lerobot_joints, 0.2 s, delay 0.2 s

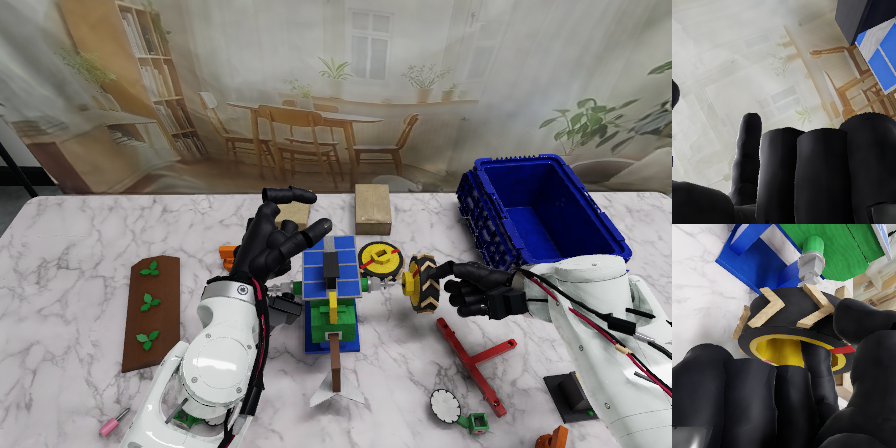R joints -80 -63 84 -86 13 48 34, 498 -173 149, 34 93 14, -29 -3 96, 13, tips -10 -146 193, 0 -157 183, -30 -137 94, -13 -136 82, 2 -128 80. L joints 97 -87 -70 -110 25 13 10, 484 13 295, 33 -93 16, 93 30 -22, 54, tips -49 132 191, -36 193 188, -29 139 86, -18 136 76, 1 130 70. Camera 86 -10 715, 68 0 -73, -1 -100 0
{"right_j1.pos": -79.7, "right_j2.pos": -63.1, "right_j3.pos": 83.7, "right_j4.pos": -86.1, "right_j5.pos": 13.4, "right_j6.pos": 48.0, "right_j7.pos": 34.4, "right_grip.pos": 14, "right_thumb_x.pos": -9.5, "right_thumb_y.pos": -146.5, "right_thumb_z.pos": 192.7, "right_index_x.pos": -0.1, "right_index_y.pos": -156.9, "right_index_z.pos": 182.8, "right_middle_x.pos": -29.6, "right_middle_y.pos": -137.4, "right_middle_z.pos": 94.4, "right_ring_x.pos": -13.3, "right_ring_y.pos": -136.4, "right_ring_z.pos": 82.4, "right_little_x.pos": 1.9, "right_little_y.pos": -128.5, "right_little_z.pos": 80.0, "left_j1.pos": 96.8, "left_j2.pos": -87.1, "left_j3.pos": -70.0, "left_j4.pos": -109.6, "left_j5.pos": 24.5, "left_j6.pos": 12.8, "left_j7.pos": 9.6, "left_grip.pos": 57, "left_thumb_x.pos": -48.5, "left_thumb_y.pos": 131.9, "left_thumb_z.pos": 191.4, "left_index_x.pos": -36.0, "left_index_y.pos": 192.5, "left_index_z.pos": 187.9, "left_middle_x.pos": -29.0, "left_middle_y.pos": 139.0, "left_middle_z.pos": 85.6, "left_ring_x.pos": -17.9, "left_ring_y.pos": 135.9, "left_ring_z.pos": 75.7, "left_little_x.pos": 0.9, "left_little_y.pos": 130.2, "left_little_z.pos": 69.6}

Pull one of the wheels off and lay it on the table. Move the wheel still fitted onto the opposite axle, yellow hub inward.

{"right_j1.pos": -79.6, "right_j2.pos": -63.6, "right_j3.pos": 82.9, "right_j4.pos": -86.4, "right_j5.pos": 13.2, "right_j6.pos": 48.1, "right_j7.pos": 33.5, "right_grip.pos": 5, "right_thumb_x.pos": -9.7, "right_thumb_y.pos": -146.3, "right_thumb_z.pos": 192.8, "right_index_x.pos": -0.2, "right_index_y.pos": -157.4, "right_index_z.pos": 183.2, "right_middle_x.pos": -29.6, "right_middle_y.pos": -137.4, "right_middle_z.pos": 94.4, "right_ring_x.pos": -13.4, "right_ring_y.pos": -136.4, "right_ring_z.pos": 82.4, "right_little_x.pos": 1.9, "right_little_y.pos": -128.5, "right_little_z.pos": 80.0, "left_j1.pos": 96.8, "left_j2.pos": -87.1, "left_j3.pos": -70.0, "left_j4.pos": -109.6, "left_j5.pos": 24.5, "left_j6.pos": 12.8, "left_j7.pos": 9.6, "left_grip.pos": 60, "left_thumb_x.pos": -48.4, "left_thumb_y.pos": 132.0, "left_thumb_z.pos": 191.4, "left_index_x.pos": -35.8, "left_index_y.pos": 192.2, "left_index_z.pos": 187.8, "left_middle_x.pos": -29.0, "left_middle_y.pos": 139.0, "left_middle_z.pos": 85.6, "left_ring_x.pos": -17.9, "left_ring_y.pos": 135.9, "left_ring_z.pos": 75.7, "left_little_x.pos": 0.9, "left_little_y.pos": 130.2, "left_little_z.pos": 69.6}
